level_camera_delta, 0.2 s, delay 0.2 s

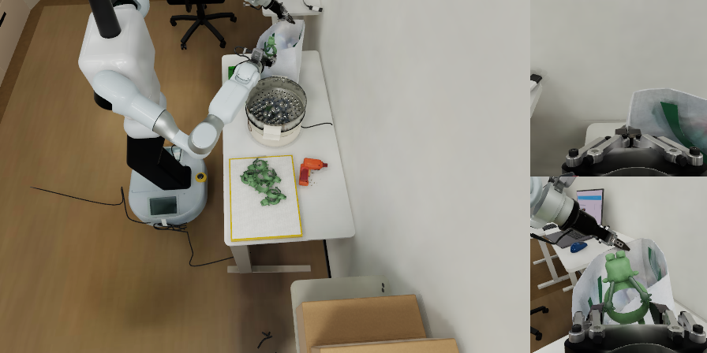R 22 1075 1202, 33 36 87, 89 18 -41, 58. L 148 1114 1460, 73 68 7, 6 3 -100, 3. Camera 1415, 0 89 45, 100 0 0

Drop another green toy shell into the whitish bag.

R505498612514503503459 L500500500500500500497
